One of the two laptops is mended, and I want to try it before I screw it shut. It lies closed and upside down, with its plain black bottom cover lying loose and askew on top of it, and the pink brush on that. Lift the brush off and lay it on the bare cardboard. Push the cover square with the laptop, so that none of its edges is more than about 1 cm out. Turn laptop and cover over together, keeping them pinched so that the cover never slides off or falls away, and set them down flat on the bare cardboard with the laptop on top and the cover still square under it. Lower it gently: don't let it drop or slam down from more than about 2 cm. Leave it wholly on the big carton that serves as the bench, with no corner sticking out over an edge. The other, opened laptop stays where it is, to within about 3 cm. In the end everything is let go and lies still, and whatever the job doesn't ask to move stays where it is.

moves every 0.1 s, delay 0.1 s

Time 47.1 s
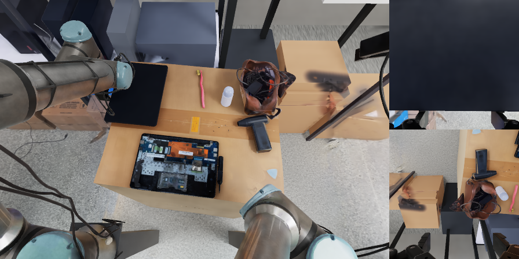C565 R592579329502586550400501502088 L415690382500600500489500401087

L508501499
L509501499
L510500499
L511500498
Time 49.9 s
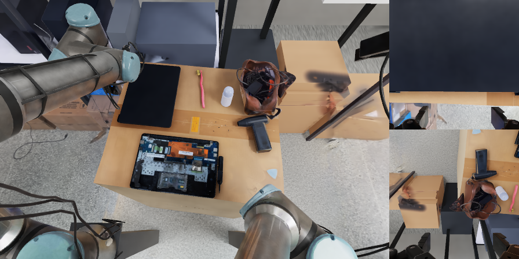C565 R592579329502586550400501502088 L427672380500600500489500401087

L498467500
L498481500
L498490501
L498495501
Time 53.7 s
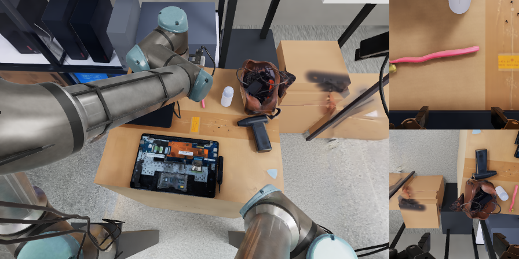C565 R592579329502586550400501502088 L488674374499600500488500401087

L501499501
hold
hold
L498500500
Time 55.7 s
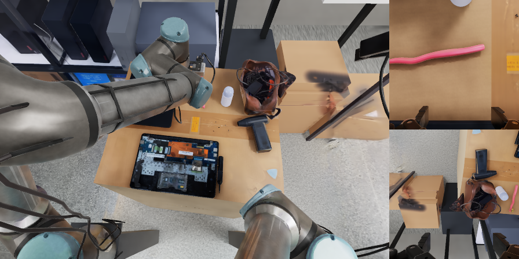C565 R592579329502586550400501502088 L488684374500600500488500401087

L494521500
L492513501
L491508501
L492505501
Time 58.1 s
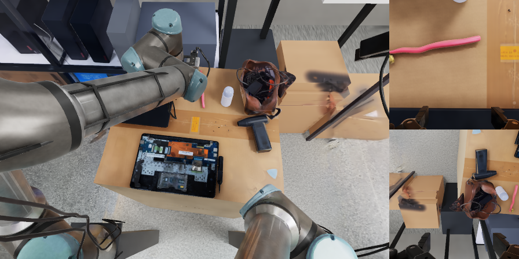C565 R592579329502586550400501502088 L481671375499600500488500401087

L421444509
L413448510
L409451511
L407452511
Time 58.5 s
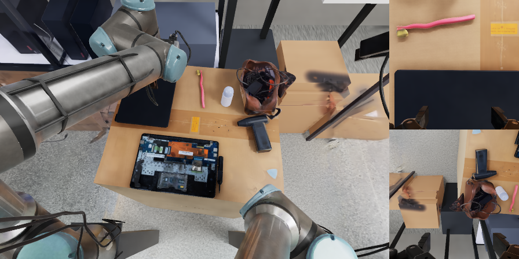C565 R592579329502586550400501502088 L462658377499600500488500401087

L408454511
L409455511
L421460509
L431466508
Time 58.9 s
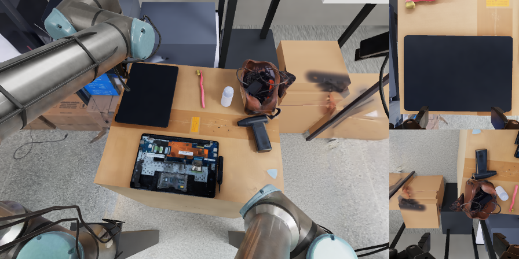C565 R592579329502586550400501502088 L440647380499600500488500401087

L453476505
L470484504
L484491502
L493495502
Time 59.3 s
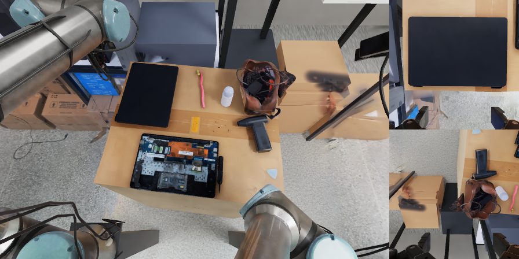C565 R592579329502586550400501502088 L429642381499600500488500401087

L498497501
L500498501
hold
hold
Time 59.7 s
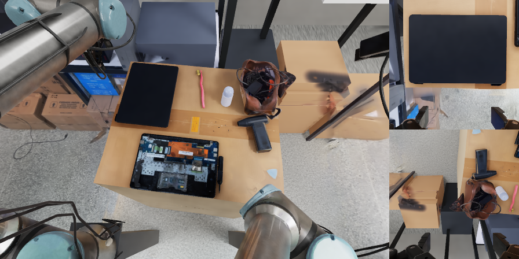C565 R592579329502586550400501502088 L428641381499600500488500401087

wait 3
R491508503499504501500
R482515506498509502500
R466530512496517505488
R452542517494524507488
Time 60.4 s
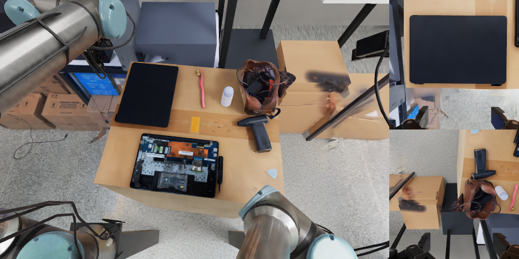C565 R589581330503587549400500507088 L428641382500600500488500401087

R439553521493530508479
R429560524492534509479
R423564526492537510480
R420567527492538510482
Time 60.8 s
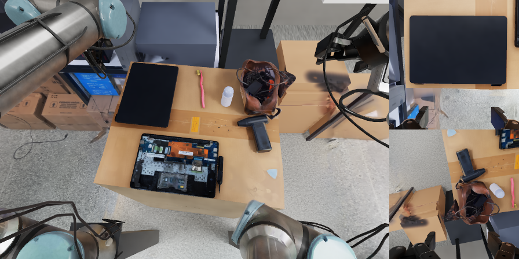C565 R575594335508590542405494531069 L428641382500600500488500401087

R418568527492539510480
R417569527491539510482
R417570527491539510480
R416570527491539510482
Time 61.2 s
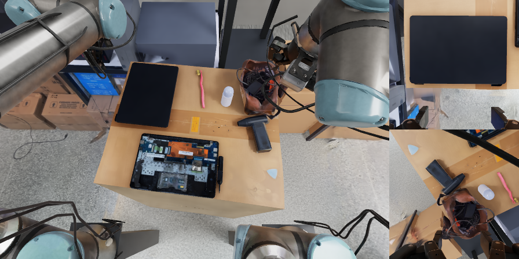C565 R556610342512594532421490561051 L428641382500600500488500401087

R416568527491540510480
R416569527491540510483
R416569527491540510479
R417569527491540510482
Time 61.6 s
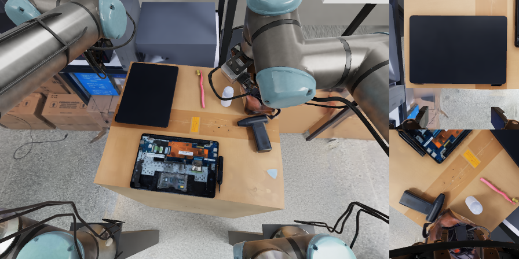C565 R536627349512597520446489584034 L428641382500600500488500401087

R417569527491539510480
R416569527491539511482
R416569527491539511480
R416569527491539511483
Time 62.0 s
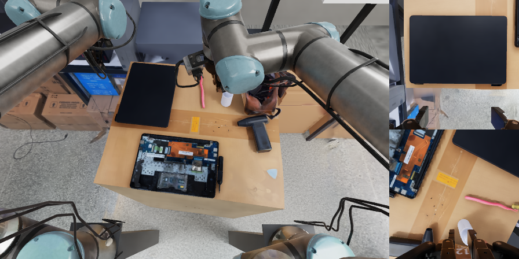C565 R516643355508599509477493597016 L428641382500600500488500401087

R423569524492534509485
R429568521493529508487
R438568516495521505493
R446567512496514504495
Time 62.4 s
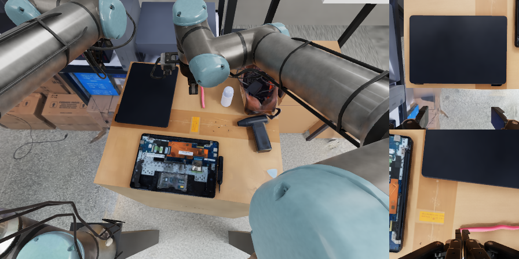C565 R498659361502600502505498600002 L428641382500600500488500401087

R454563509498508502500
R461558506499504501500
R472543504
R482528502
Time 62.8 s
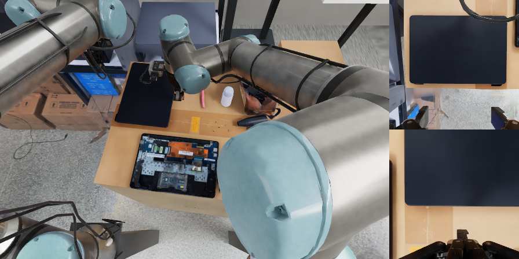C565 R487674363500600500511500599000 L428641382500600500488500401087

R490516501
R495508501
R497504501
R498502501
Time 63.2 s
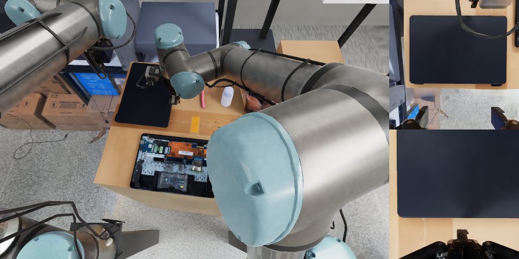C565 R485678364500600500512500599000 L428641382500600500488500401087

hold
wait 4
R500509500
R500519500
R499524500
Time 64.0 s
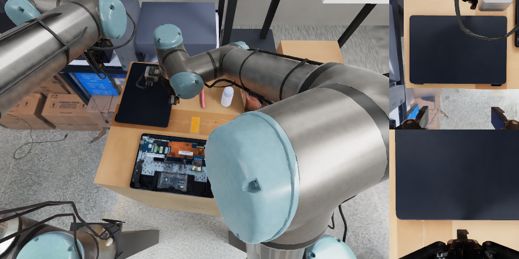C565 R485679364500600500512500599000 L428641382500600500488500401087

R498526499
R496520499
R494514499
R495509499
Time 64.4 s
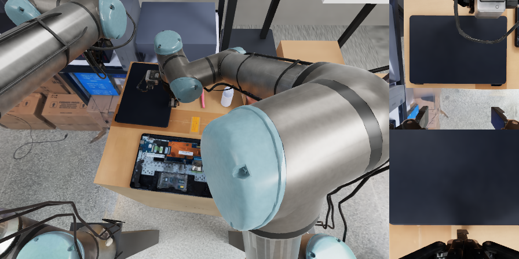C565 R484684364500600500512500599000 L428641382500600500488500401087

R496505499
R497502500
R498501500
hold
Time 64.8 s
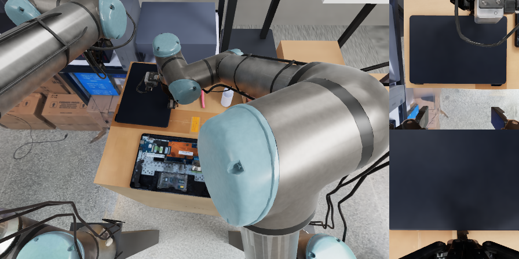C565 R483686364500600500512500599000 L428641382500600500488500401087

R499500500
hold
R499500500
hold
R499500500
hold
hold
R499500500
R498500500
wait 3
R499500500
hold
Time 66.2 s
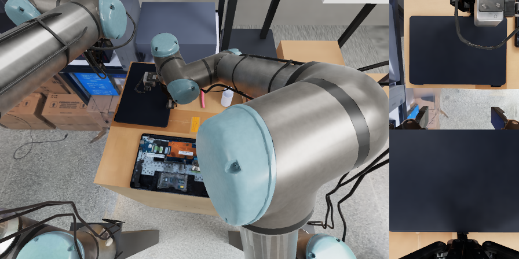C565 R481686364500600500512500599000 L428641382500600500488500401087

R499500500
R499500500
R498500500
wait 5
R503501504500500500514 L498503499497498497500
R505502507500500500513 L496506498494496495500
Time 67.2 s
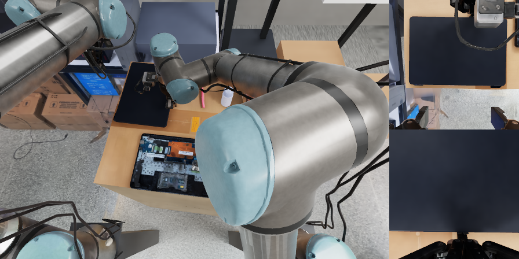C565 R481686364500600500512500599000 L428641382500600500488500401087

R505502512500500500533 L492511497488490491494
R506502515500501500533 L489516495484486487494
R505502518500501500540 L485521494478480482488
R505503518500501500539 L482525492473476479488
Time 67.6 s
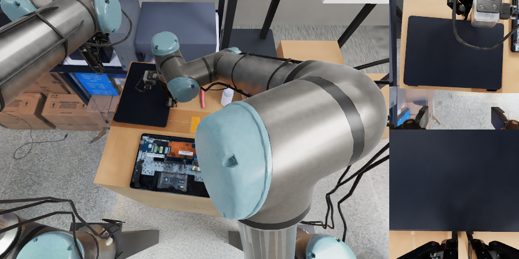C565 R482686367500600500512500599026 L426644381508599490496491401083

R502502516500501500535 L479529491469472475484
R500502514500501500526 L477531491466469473486
R498501510500500500515 L476532491464468472483
R496501507500500500508 L475533492463467471485
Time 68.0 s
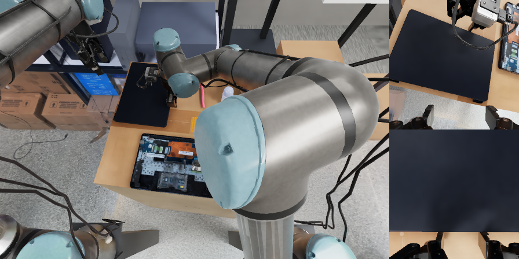C565 R482687370500600500512500599059 L421651378532590470514464408070

R494501504 L475533492463466471482
R493500503 L475533493463466471486
R491500502 L474533493462466471483
R489500501 L474533494462466471485
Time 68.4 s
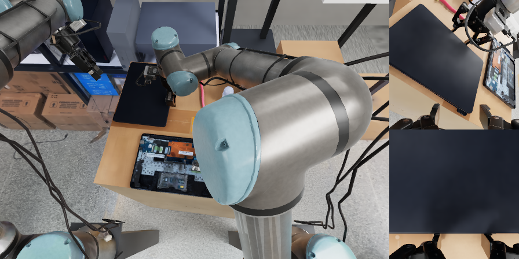C565 R481687372500600500512500599060 L415659376562567458525433430054

R489500501 L479534495463466471487
R488500501 L485536496464467472489
R488500501 L496539497466468473493
R488500501 L506542499467469474500
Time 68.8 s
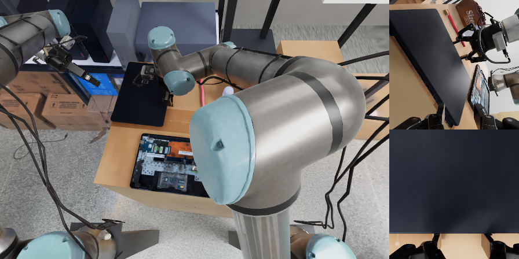C565 R478687372500600500512500599060 L411667374585536463521410461043

R488500501 L512542499470472476500
R488500502 L516541500472474478500
R490500501 L515536500476479482500
R493500501 L513531500480482485500
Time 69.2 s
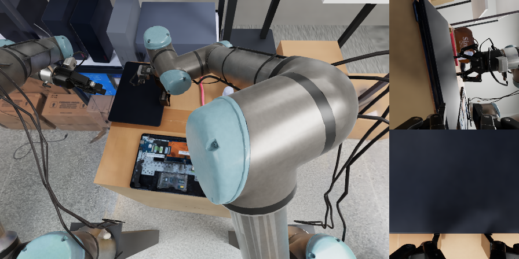C565 R475687372500600500512500599060 L414676374597511478508401488041

R496500500 L509522500486488490500
L506515500491492494500
L503509499495496497500
L502505499498498498500
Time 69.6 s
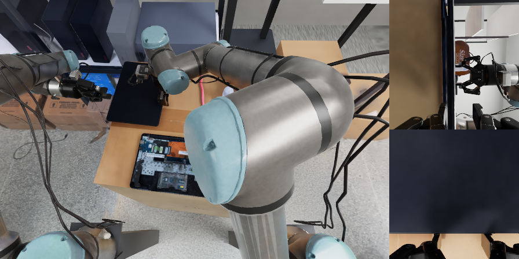C565 R474687372500600500512500599060 L416681374599501487501400499041

L501503499
L500502499
hold
hold
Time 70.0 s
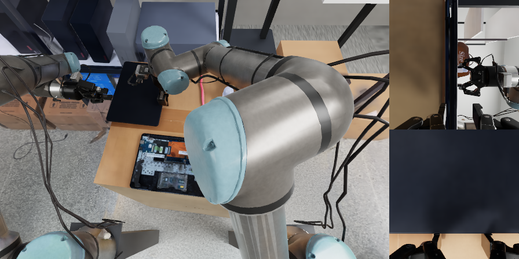C565 R474687372500600500512500599060 L416682374599500488500400500041

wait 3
L503499500
L507499499
L510499499
L512499499
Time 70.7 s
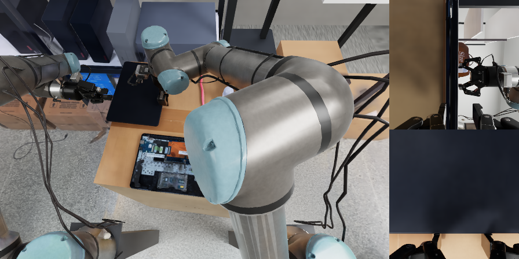C565 R474687372500600500512500599060 L417682374599500488500400500041

L511498499
L509498499
L508498499
L507498499
